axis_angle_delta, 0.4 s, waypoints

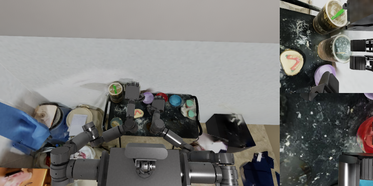R 522 -116 51, -1 -6 -100, -78 62 -3, 122, tips -60 -29 152, -101 -167 147, -77 -187 143, -5 -90 64. L 545 59 253, 15 -16 -98, 91 40 7, 36, tips -58 86 125, -61 126 120, -39 153 127, -11 105 32. Camera -86 26 1335, 51 0 -86, 3 -100 1

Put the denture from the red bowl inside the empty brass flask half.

right position: 0.8 -0.6 3.3; rotation: -0.61 -0.52 0.60 2.5; gripper: 12.2; thumb: 0.0 -0.1 0.0; index: 0.0 0.0 0.0; middle: 0.0 0.0 0.0; ring: 0.0 0.0 -0.1
left position: 0.0 0.0 0.0; gripper: 3.7; thumb: 0.0 0.0 0.0; index: 0.0 -0.1 0.0; middle: 0.0 -0.1 0.0; ring: 0.0 0.0 0.0
